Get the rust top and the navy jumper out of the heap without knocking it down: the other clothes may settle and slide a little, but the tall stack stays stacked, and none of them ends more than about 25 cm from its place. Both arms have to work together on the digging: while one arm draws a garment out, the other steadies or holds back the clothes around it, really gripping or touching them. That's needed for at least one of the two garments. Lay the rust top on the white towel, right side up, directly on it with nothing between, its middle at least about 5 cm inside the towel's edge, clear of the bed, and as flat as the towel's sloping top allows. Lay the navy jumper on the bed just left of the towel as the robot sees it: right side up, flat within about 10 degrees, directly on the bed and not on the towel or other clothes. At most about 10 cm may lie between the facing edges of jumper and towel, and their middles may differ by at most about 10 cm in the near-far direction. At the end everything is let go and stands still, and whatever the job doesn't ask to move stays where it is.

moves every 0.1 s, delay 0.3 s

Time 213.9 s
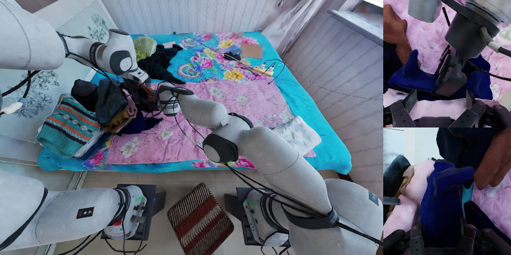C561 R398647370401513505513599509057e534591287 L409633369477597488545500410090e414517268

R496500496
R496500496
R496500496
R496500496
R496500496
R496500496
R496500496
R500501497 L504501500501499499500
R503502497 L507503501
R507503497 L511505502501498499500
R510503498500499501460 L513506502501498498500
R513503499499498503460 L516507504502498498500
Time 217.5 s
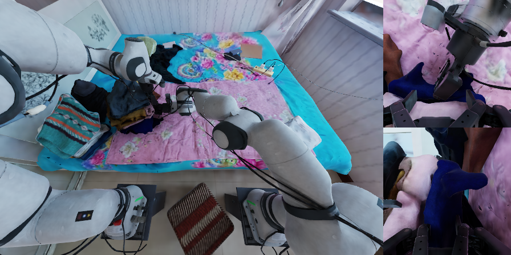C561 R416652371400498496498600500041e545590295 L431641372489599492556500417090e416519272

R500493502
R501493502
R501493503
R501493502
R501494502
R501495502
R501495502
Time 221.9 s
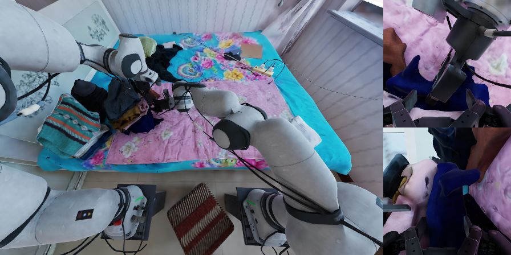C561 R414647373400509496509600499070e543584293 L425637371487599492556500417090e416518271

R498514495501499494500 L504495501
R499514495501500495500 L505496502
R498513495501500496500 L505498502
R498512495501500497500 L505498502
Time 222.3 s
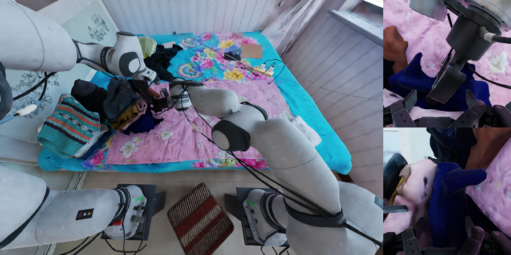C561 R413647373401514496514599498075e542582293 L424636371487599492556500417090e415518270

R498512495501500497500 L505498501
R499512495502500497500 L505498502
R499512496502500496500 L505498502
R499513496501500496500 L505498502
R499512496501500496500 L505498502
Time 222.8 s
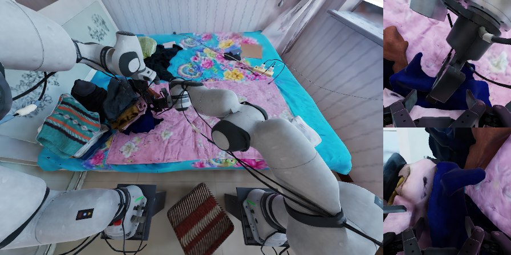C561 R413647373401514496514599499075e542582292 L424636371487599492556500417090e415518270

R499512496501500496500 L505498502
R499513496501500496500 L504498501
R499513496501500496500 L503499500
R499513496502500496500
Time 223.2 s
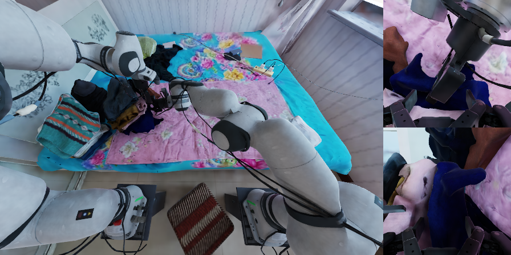C561 R413647373401514496514599498075e542582292 L425636372488599492556500417090e415518270

R499513496502500497500
R499512495502500497500
R499512495501500497500
R499512495501500496500
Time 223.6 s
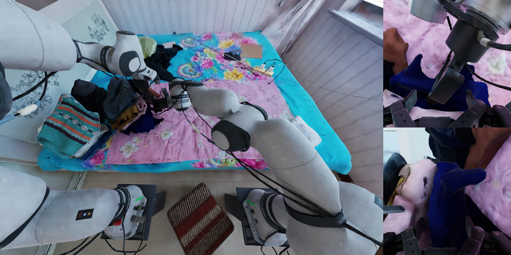C561 R413647373401514496514599499075e542582292 L425636372488599492556500417090e415518270

R499512496501500496500
R499512496501500496500
R499512496501499496500
R499513496501499496500
R499512496501500497500
R499513496502500497500
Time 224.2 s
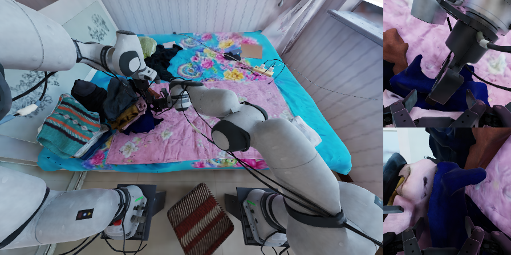C561 R413647373401514496515599498075e542582292 L425636372488599492556500417090e415518270

R499512496502500497500
R499512496501500497500
R499512496501500497500
R498514495503500497507 L497500500
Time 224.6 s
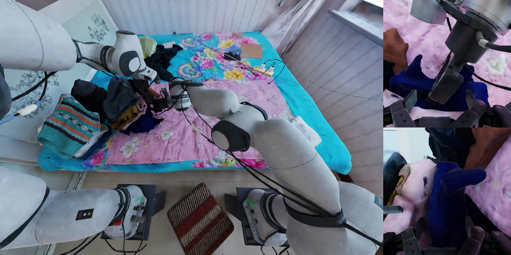C561 R413648373401514496514599499075e542582292 L425636372488599492556500417090e415518270

R497516495504500496507 L494500499
R494517495505500496505 L491500499
R492516496505500497500 L491500499
R490516495505500497500 L493500499
R490516495504501496500 L494500499
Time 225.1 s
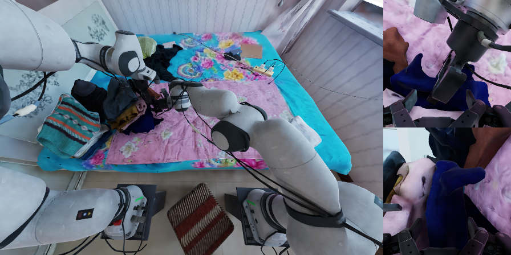C561 R413649372401515496515599502083e542583292 L424636371488599492556500417090e415518269

R491513496502501496500 L494500499
R492512496502500496500 L494500500
R495514496502500497500 L497500500
R498515496501500496500
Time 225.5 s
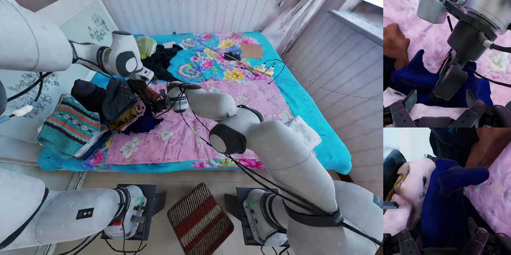C561 R409649372401515497515599505083e540586291 L421636371488599492556500417090e415517269

R498513496501500496460
R498511496501500496460
R499513495502500496460
R498512494502500497460
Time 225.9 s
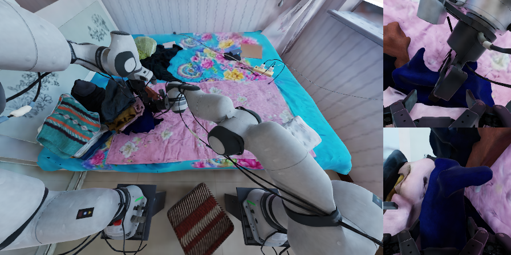C561 R409650372401515497514599505079e540587291 L420636371488599492556500417090e414517269

R496509494501500498460
R496507495501500498460
R496506495501499498460
R496506495501499498460
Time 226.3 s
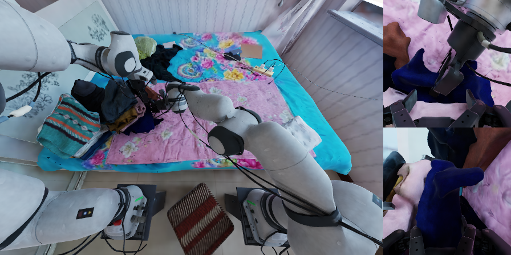C561 R409651372401516497516599506057e540587291 L420636371488599492556500417090e414517269

R496506495
R496506495
R496506495
R497506495
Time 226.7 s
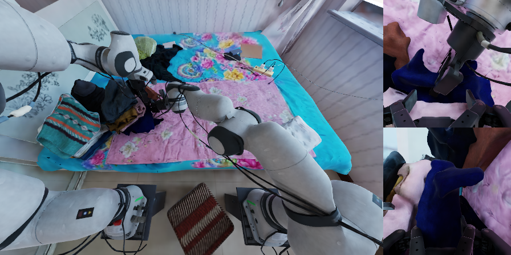C561 R409651372401516497516599506056e539587291 L420636371488599492556500417090e414517269

R497506495 L501503500
R497506495 L502505500
R497506495 L502507501
R497506495 L502507502
R497505495 L500505502
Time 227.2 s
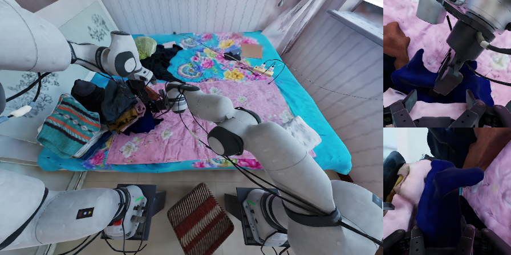C561 R409651372401517497516598506056e539588291 L421636371489599492556500417090e414517269

R497505495 L500504501
R497505495 L500502501
R497505495
R497505495
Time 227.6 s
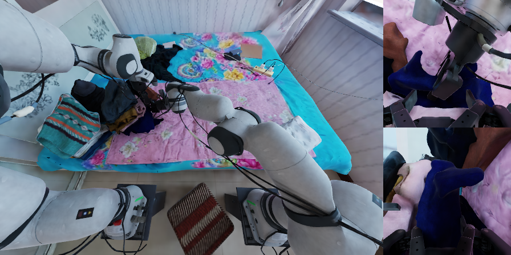C561 R409652372401517497517598506056e539588291 L421638371489599492556500417090e414518270

R497505495
R497505495
R497505495
R497505495
R497505495
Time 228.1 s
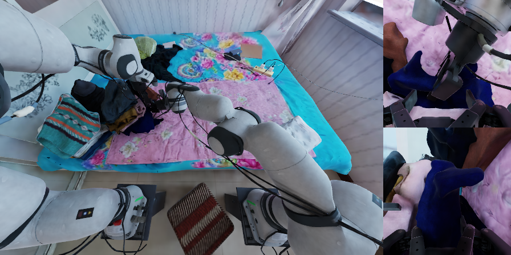C561 R409652372401517497517598506056e539587291 L421639371489599492556500417090e414518270

R497505495
R497505495
R497505495
R497505496
R497505496
R500505495
R502506495 L499501500
R509506495501500500490 L503502500
R516507496 L507503500
R523507497500499501490 L514503501
R527508498501499501490 L517503501
R528507498501500502490 L519504502
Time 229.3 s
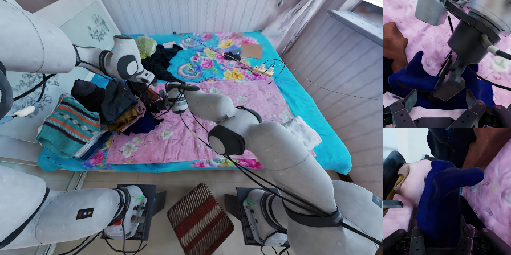C561 R411652371401516498515599506055e541585292 L422639371488599492556500417090e415518271

R528506499 L519504501
R528506499501500501490 L512505501
R529506500501500501490 L506505501
R520505500 L499503501
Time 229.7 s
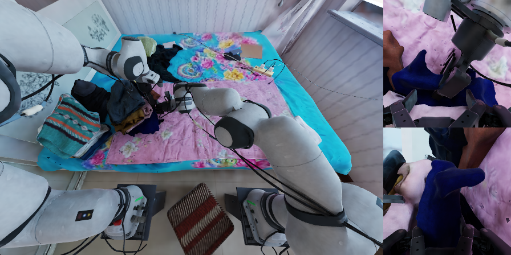C561 R420653371401512497512599506054e546579294 L430641372488599492556500417090e416519272

R521505501500500501490 L494504500
R522505501 L491505499
R526505501 L491506499
R522504502 L490506499
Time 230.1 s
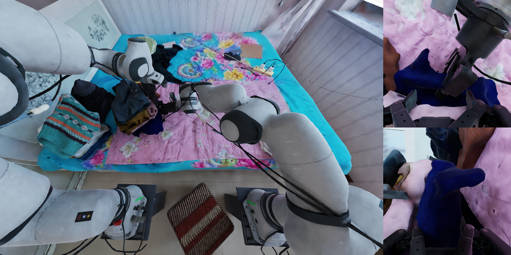C561 R426654370401511498510599506054e549575296 L434642372489599492556500417090e417520273

R521504503501499500490 L487506498
R521505504 L487506498
R523505504 L487506499
R523505505501500500490 L487506498
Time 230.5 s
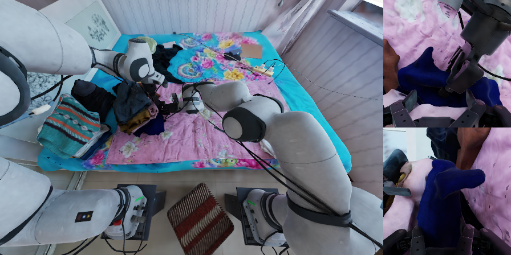C561 R429654370400509497509599506054e551574297 L435643372490599493556500417090e417520274

R523505505 L486506498
R522505506501501500460 L486506498
R521505506501501500460 L486506498
R518505506501501500460 L486505497
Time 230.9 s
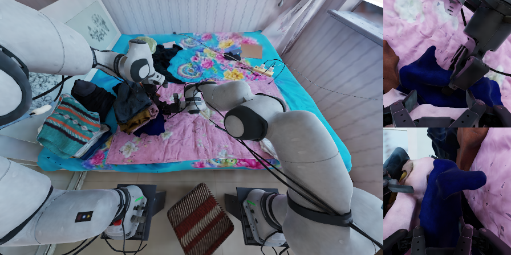C561 R432654369400508496507600506050e553573297 L435643372490599493556500417090e417520274

R517504506501501500460 L485504497
R516504507 L485504497
R516504507 L485503497
R516504507 L485503497
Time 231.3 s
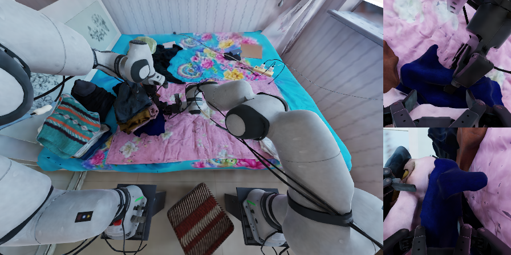C561 R433655369400507496507600506048e553573298 L435644372490599493556500417090e417521274

R515504507 L485503497
R515504507 L485503497
R515504507 L485503497
R515504507 L486503497
R515504507 L486503497
R515504507 L486503497
R515504507 L486503497
R515504507 L486503497
R514502507501501497490 L484499497
R513500507501501494490 L483494497
R514498506500501492490 L481491497
R516498506500501492490 L483491497
R521502506500501496460 L486497497
R527504506500501498460 L488500497
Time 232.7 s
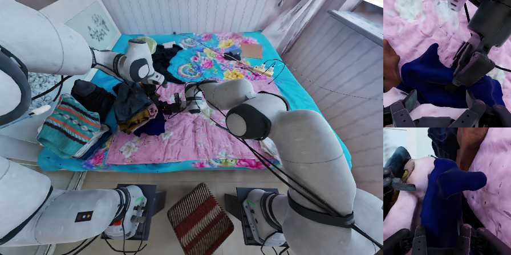C561 R434653369401512496512599507046e553570297 L433642373489599493556500417090e417520273

R536505506500501500460 L488503497
R542504506501501501460 L487505496
R548504506 L486509496
R551505507501501502490 L486512496
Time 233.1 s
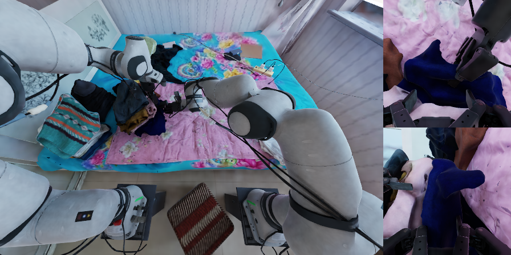C561 R437653369401515496515599506043e555566296 L433640373490599493555500417090e417520273

R550504506 L488515496
R541505501500500502490 L498512499
R539504500500500502460 L500511497
R537504497500500502461 L499511499
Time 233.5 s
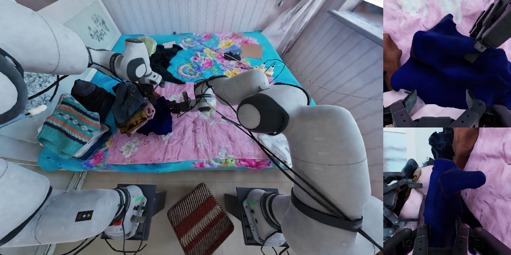C561 R453654370401512497511599506040e562562298 L430643372489599493556500417090e416520274

R537505496500500501461 L498509499
R537505496500499500462 L498508500
R536503496499499500463 L499507500
R537504497499500500463 L499506500
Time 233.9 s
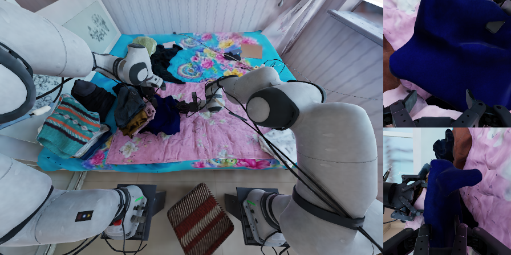C561 R468654371400508498508599507037e569560300 L430648372489599492556500417090e416521276

R537504496 L499507500
R534503495 L499507499
R522502496 L498505499
R518503497 L498503499
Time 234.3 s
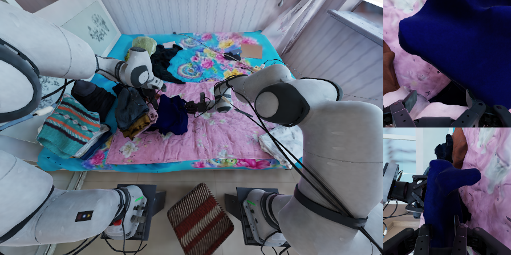C561 R482654371400506498506600507037e575558300 L431651372489599492556500417090e416522277

R516504496 L498502500
R520504496 L498504500
R519504497 L498503500
R512505497 L498501500
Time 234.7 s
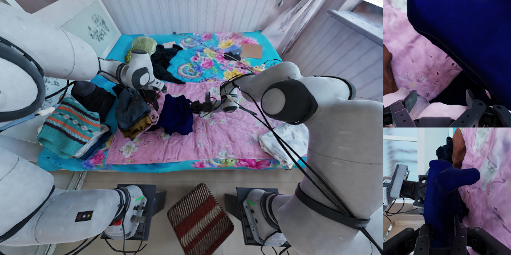C561 R489654371400506498506600507036e579556300 L431653372489599492556500417090e416523278

R508505496 L498500500
R508505496 L498501500
R511505497 L498502500
R512505497 L498502500
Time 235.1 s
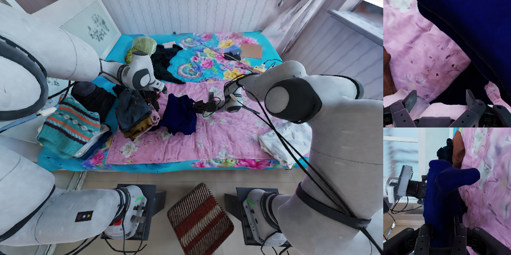C561 R494653371400506498506600507036e581556300 L431654372489599492556500417090e416524279

R511505497 L497502499
R509505496 L497501499
R506505497 L497501499
R504505497 L497500500
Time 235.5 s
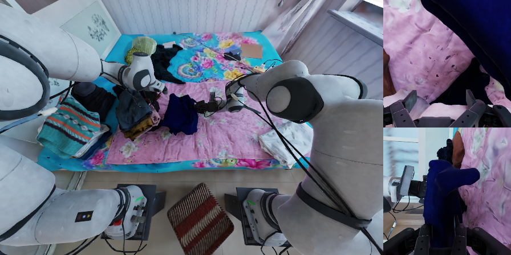C561 R497653371400506498506600507036e582555300 L432655372489599492556500417090e416524279

R503505497 L497499500
R503506497 L497499500
R503506497 L497499500
R503506497 L497499500
R503506497 L497499500
R503506497 L498499499
R502504498 L498499499
R501502499
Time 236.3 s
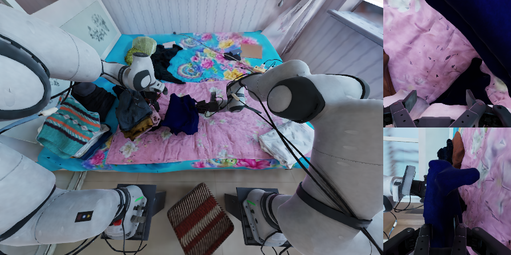C561 R498653371400506498506600506036e582555300 L431656372489599492556500417090e416524279

hold
hold
hold
hold
